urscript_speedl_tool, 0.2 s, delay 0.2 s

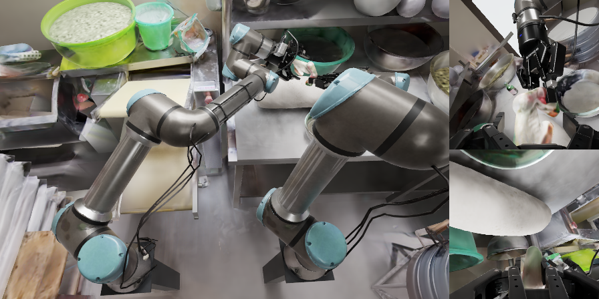R 359 707 770, -65 46 60, -74 -21 -64, 31. L 317 680 803, 89 44 -10, -38 61 -70, 85. Camera 943, -1 85 52, 100 1 0

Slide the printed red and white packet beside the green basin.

speedl(in_tool([0.014, -0.228, -0.087, 0.58, 0.19, 0.72]), a=5) # right
rq_move(254) # right
speedl(in_tool([-0.016, 0.003, -0.166, -0.03, -0.35, 0.55]), a=5) # left
rq_move(7) # left
